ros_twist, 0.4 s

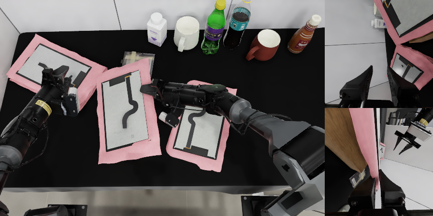R 341 42 157, 35 85 -39, -3 43 90, 5. L 385 268 185, 90 -26 -36, -35 11 -93, 37. Camera -11 -3 857, 39 0 -92, -4 -100 -1

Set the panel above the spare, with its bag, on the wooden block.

right_twist: {linear: {x: 0.011, y: 0.064, z: -0.067}, angular: {x: -0.01, y: 0.00, z: 0.12}}
right_gripper: {position: 0.000}
left_twist: {linear: {x: -0.126, y: 0.038, z: -0.127}, angular: {x: 0.61, y: -0.09, z: -0.93}}
left_gripper: {position: 0.036}
